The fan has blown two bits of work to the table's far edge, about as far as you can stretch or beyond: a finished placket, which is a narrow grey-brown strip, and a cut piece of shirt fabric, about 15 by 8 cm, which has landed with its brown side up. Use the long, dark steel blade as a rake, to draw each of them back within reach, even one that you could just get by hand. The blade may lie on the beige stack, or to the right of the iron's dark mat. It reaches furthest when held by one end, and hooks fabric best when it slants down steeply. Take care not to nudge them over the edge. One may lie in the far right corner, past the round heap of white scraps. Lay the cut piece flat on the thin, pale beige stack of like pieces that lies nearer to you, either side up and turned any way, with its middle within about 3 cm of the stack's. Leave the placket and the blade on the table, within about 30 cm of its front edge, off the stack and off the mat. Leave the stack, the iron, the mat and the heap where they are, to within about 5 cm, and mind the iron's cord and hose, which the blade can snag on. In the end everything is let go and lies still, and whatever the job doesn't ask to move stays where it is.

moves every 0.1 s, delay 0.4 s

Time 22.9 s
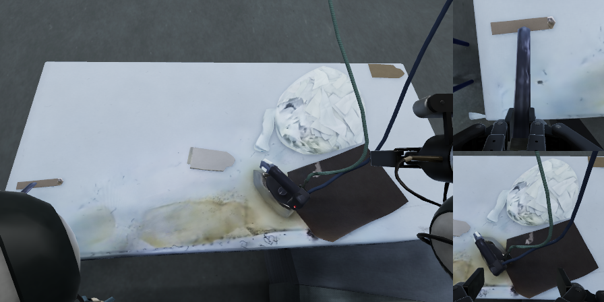C562 R593624316497589546600500507089e591573166 L369684299502600496600498504022e454553248

L502502498
L502502499
L502502499
L501502499
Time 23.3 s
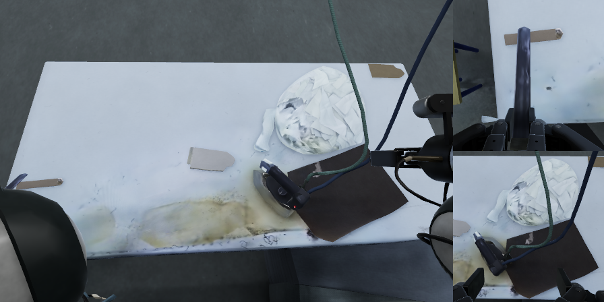C562 R593624316497589546600500507089e591573166 L367681301499600498600501503022e455554248

L501502499
hold
hold
hold
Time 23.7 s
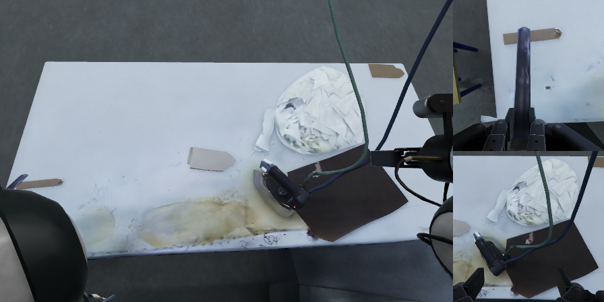C562 R593624316497589546600500507089e591573166 L367681300500600497600500503022e455554248

L504503502501502499490
L507505505502505499490
L514509509504511497490
L520512514506515496490
L528517520509520495490
L532520524512524494490
L536523527514527493490
L538524528515529492490
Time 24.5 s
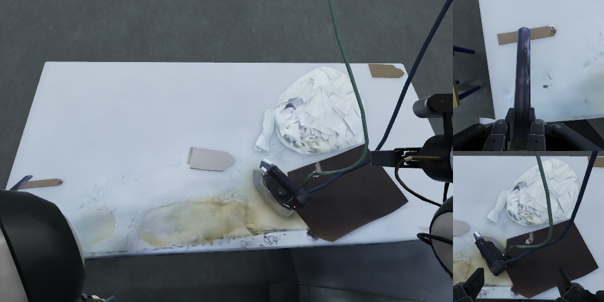C562 R593624316497589546600500507089e591573166 L369682301502600497600498496022e454553247

L539525529515530491490
L540525531515531490490
L541525532515531490490
L540523533516531489490
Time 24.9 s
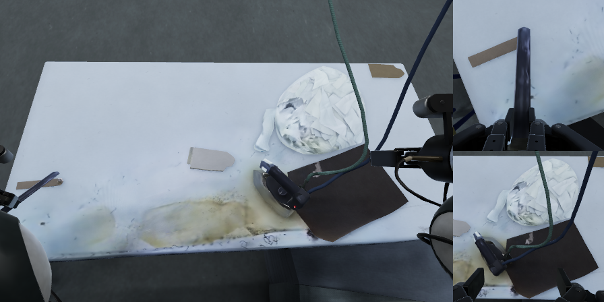C562 R593624316497589546600500507089e591573166 L379688306509599504594493467022e446550243

L542521537518530487490
L546522539518529485490
L548524537517530485490
L547524537516530487490
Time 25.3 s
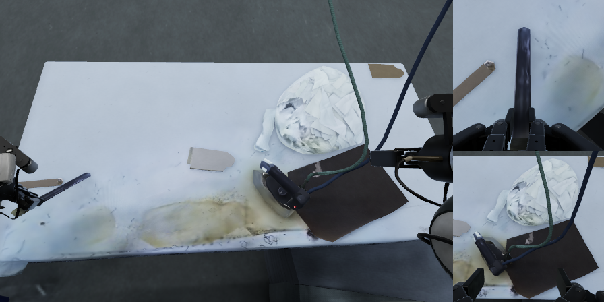C562 R593624316497589546600500507089e591573166 L389695311517598507577491436022e426549237

L540523536515529488490
L534524535515528488490
L515529527513520488490
L498535520511512487490
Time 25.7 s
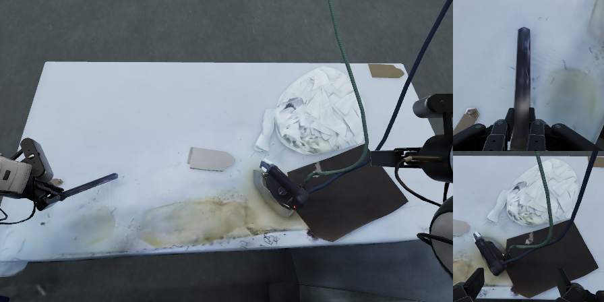C562 R593624316497589546600500507089e591573166 L403702317534593512552492415022e400554233

L487533514509505488490
L483529511507502490490e452547493
L488518511505500493516
L492507512503500496516
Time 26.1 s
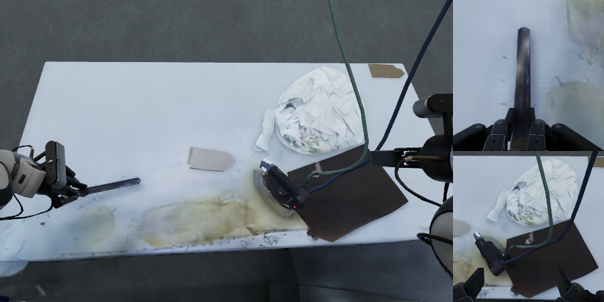C562 R593624316497589546600500507089e591573166 L411710322547588511529497404022e383565235

L494500511502500499516
L494498509501500501509
L500500500500500500500
hold
